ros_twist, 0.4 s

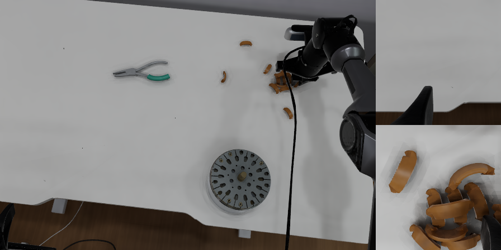R 513 -244 24, 4 0 -100, 7 -100 0, 10. L 90 322 279, 74 6 -68, 3 -100 -5, 100. Camera 84 -7 787, 33 4 -94, 12 -99 0

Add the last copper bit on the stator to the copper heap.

right_twist: {linear: {x: -0.001, y: -0.001, z: -0.002}, angular: {x: 0.00, y: 0.00, z: 0.00}}
right_gripper: {position: 0.000}
left_twist: {linear: {x: 0.000, y: 0.000, z: 0.000}, angular: {x: 0.00, y: 0.00, z: 0.00}}
left_gripper: {position: 0.100}
